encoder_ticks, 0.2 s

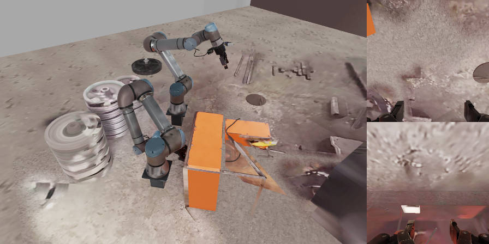R joints 48 -152 -142 158 -57 -27, 194 -124 73, 81 -1 -58, 0 100 0, 56. L joints 72 -127 113 -103 -82 -15, 372 375 565, 48 -1 -88, 2 100 0, 87. Camera 323 -1161 1316, -14 74 -65, 98 18 0
2599,320,435,3846,1394,1739,56,2862,604,3330,875,1116,1881,87

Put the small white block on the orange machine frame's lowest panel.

2576,368,456,3787,1410,1720,56,2862,604,3330,875,1116,1881,87
